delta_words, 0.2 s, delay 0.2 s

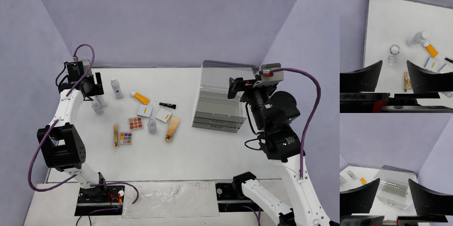R 256 502 447, -11 -7 99, 99 -5 11, 86. L -367 767 594, -12 70 70, 98 0 17, 76. Camera 940, 1 85 52, 100 -1 0

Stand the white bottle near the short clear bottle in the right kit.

R tipaway 0 L left 7 down 66 away 37 tipnear 1 open 1
